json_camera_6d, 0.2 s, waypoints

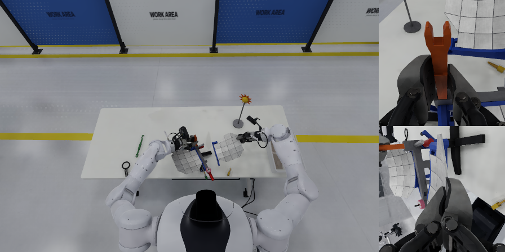R 295 75 1256, -80 14 58, 59 32 74, 2. L 43 88 1243, 92 -19 34, 35 78 -51, 13. Camera 1335, -3 -55 -84
{"right": {"position": [0.295, 0.075, 1.256], "rotation": [0.082, -0.938, 0.338, 0.590, 0.319, 0.742], "gripper": 0.002}, "left": {"position": [0.043, 0.088, 1.243], "rotation": [0.166, -0.594, -0.787, 0.354, 0.781, -0.515], "gripper": 0.013}}

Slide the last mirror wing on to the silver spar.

{"right": {"position": [0.294, 0.075, 1.256], "rotation": [0.088, -0.938, 0.336, 0.590, 0.321, 0.741], "gripper": 0.000}, "left": {"position": [0.043, 0.087, 1.243], "rotation": [0.171, -0.579, -0.797, 0.265, 0.807, -0.529], "gripper": 0.000}}
